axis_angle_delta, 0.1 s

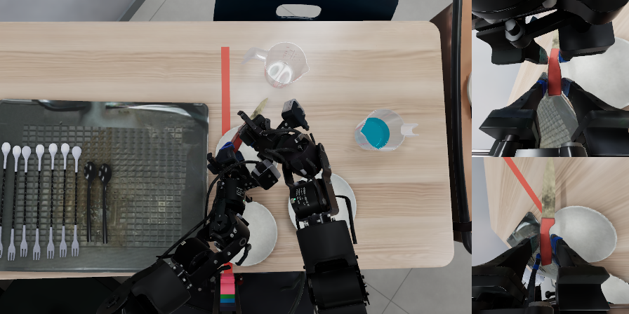R 406 -39 81, 31 44 -84, -55 -64 -54, 19. L 370 -13 85, 81 -4 -58, -52 -51 -69, 24. Camera 295 11 857, 7 -4 -100, 1 -100 4

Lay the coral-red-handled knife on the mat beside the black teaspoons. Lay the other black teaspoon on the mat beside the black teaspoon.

right position: -0.1 0.0 0.0; rotation: 0.11 -0.06 0.99 0.3; gripper: 3.3
left position: 0.0 0.2 -0.1; gripper: 0.0
